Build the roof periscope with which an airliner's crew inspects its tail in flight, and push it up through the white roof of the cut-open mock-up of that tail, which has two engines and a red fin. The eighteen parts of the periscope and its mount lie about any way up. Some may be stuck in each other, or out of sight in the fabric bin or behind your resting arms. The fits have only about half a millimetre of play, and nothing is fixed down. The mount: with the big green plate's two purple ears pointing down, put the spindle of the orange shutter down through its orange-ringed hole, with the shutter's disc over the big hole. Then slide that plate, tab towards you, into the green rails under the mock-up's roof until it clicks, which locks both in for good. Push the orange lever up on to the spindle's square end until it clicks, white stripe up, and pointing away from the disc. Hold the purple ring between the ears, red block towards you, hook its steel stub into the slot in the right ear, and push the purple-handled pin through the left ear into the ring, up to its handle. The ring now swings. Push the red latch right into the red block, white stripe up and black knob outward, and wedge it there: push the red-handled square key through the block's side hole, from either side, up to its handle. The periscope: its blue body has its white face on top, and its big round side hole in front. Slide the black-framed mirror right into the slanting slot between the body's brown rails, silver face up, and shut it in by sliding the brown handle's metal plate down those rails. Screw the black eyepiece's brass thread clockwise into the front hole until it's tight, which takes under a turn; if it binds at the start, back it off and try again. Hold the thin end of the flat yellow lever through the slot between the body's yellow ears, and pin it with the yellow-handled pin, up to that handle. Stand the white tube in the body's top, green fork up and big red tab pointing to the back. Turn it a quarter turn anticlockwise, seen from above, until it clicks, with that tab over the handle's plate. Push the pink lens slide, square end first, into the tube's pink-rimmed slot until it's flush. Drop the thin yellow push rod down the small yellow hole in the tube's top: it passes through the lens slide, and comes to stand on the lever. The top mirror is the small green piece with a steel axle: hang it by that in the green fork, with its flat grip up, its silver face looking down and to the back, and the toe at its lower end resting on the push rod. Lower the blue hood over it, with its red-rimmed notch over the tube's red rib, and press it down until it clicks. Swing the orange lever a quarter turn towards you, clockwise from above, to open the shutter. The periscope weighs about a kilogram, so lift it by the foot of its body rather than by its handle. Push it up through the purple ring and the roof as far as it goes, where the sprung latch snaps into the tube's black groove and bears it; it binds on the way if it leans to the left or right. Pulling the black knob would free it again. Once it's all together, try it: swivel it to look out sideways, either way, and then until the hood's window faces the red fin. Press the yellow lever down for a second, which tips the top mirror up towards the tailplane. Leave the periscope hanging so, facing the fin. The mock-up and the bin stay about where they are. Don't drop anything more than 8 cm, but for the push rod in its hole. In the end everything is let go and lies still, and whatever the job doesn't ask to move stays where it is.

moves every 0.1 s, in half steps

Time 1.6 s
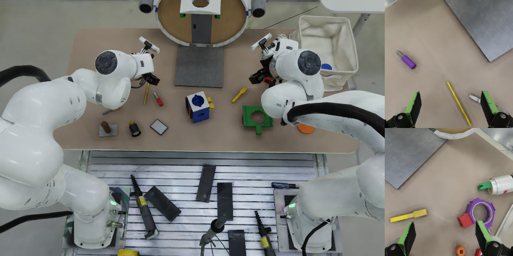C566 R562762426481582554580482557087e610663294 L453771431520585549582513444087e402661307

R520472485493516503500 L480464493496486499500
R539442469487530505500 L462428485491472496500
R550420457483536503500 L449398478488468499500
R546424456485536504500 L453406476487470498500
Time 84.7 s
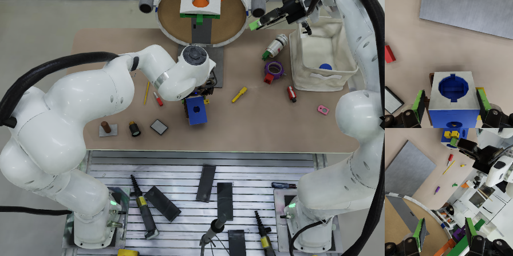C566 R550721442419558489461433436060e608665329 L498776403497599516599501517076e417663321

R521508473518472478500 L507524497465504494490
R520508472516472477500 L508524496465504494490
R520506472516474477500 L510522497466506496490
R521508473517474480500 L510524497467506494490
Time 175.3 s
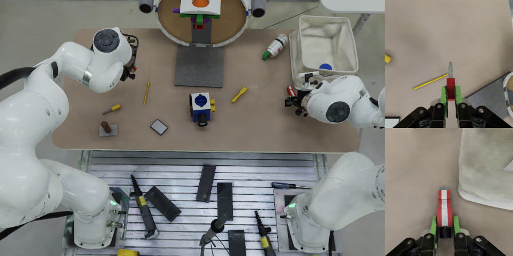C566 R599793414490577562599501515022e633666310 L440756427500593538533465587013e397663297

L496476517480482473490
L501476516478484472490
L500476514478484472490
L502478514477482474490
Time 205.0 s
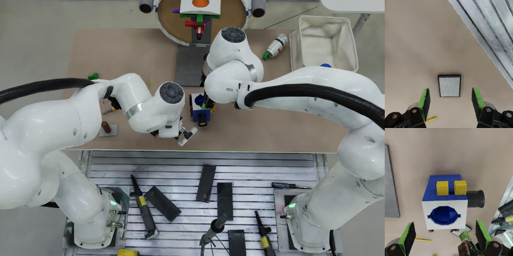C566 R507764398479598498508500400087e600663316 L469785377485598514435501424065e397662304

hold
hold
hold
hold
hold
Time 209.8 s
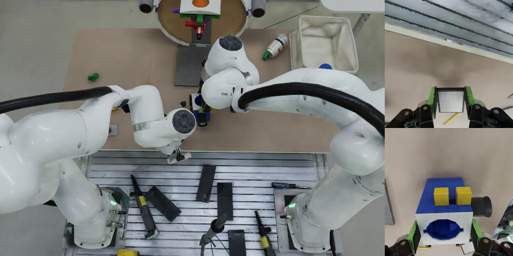C566 R506773398479598498508500400072e597664319 L470787373476592530408488463043e399662303

L503492492507534515490
L499492494506534516490
L501492498506534516490
L502492501505534513490
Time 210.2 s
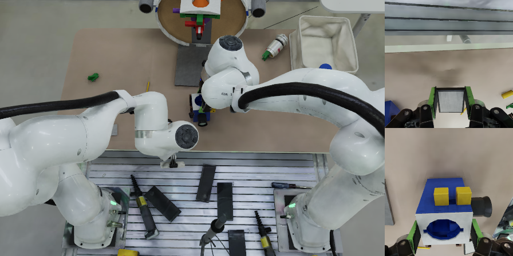C566 R506773398479598498508500400072e597664319 L471786371475588540403478487043e398662302

L502494504505536513490
L502492504505536513490
L503492507507534515490
L504492508507534515490
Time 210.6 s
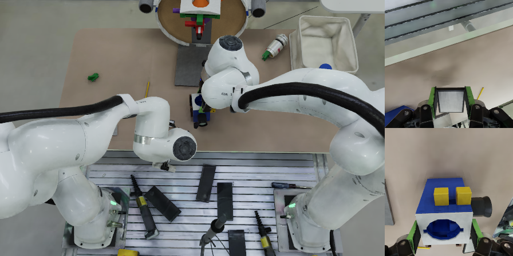C566 R506773398479598498508500400072e597664319 L472785372477584549406468512043e397662301

L503494510507534515490
L502494511506534512490
L502492514506536512490
L503492517505536513490
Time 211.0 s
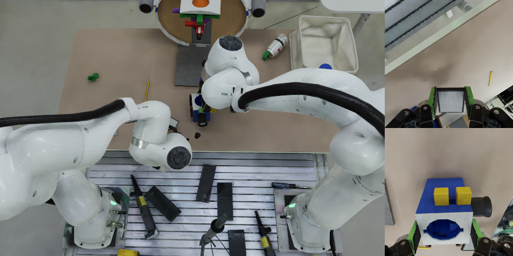C566 R506773398479598498508500400072e597664319 L473785375484579559418456537043e396662300

L503492520505534513490
L505492521507534515490
L503492524507534515490
L503492527505534513490
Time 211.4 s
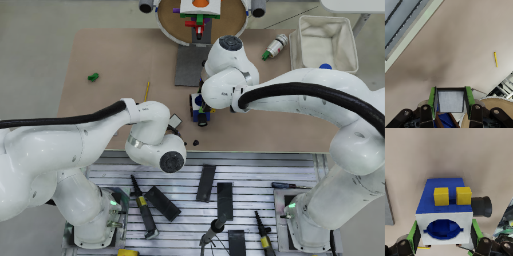C566 R506773398479598498508500400072e597664319 L474784378490576564433447552043e395662299

L504492530505536513490
L502492531506536512490
L503494534506534512490
L505492538505534513490
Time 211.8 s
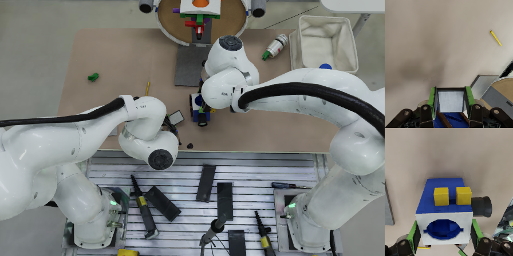C566 R506773398479598498508500400072e597664319 L475783385501573569457438566043e395662300

L505492541507534515490
L507494542505534513490
L508494540505534513490e507496525
L508494537505530511490
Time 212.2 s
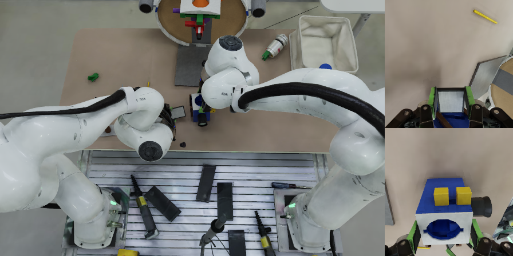C566 R506773398479598498508500400072e597664319 L476783392511571570481433572043e397662303

L507494527505520506490
L513496516502512504490
L516494512503506502490
L517494510502506501490
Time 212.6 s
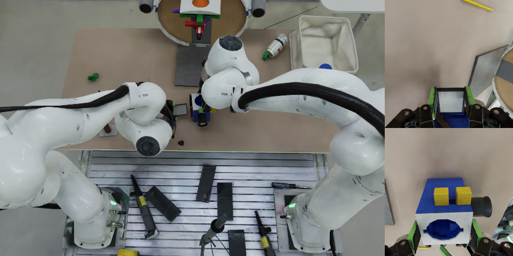C566 R506773398479598498508500400072e597664319 L479783395515570569490431572043e399661306

L514494508502506501490
L516494509
L514494512503504502490
L511496508
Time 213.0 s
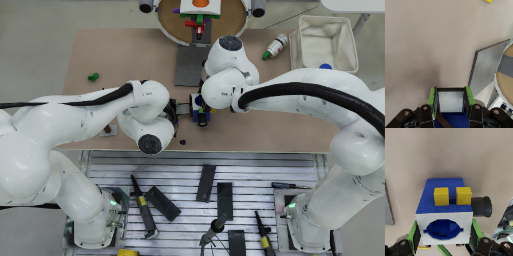C566 R506773398479598498508500400072e597664319 L481783397516570569493431572043e401661308

L507494505
L502494504
L500494503
L500494503
L500494503
L502494501
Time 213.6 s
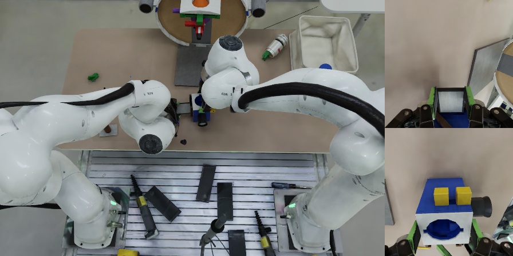C566 R506773398479598498508500400072e597664319 L482782397516570570494430571043e401661308

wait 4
L502500501
L506500502
L509500501
L510502503
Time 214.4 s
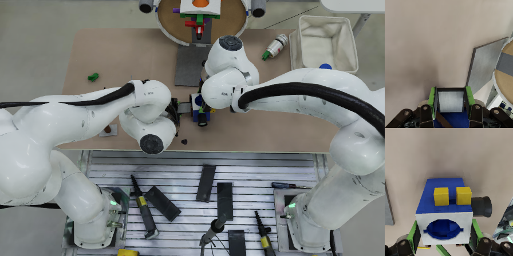C566 R506773398479598498508500400072e597664319 L483782397516570570493430571043e401661308

L513504502
L515502503
L519500501
L520500502
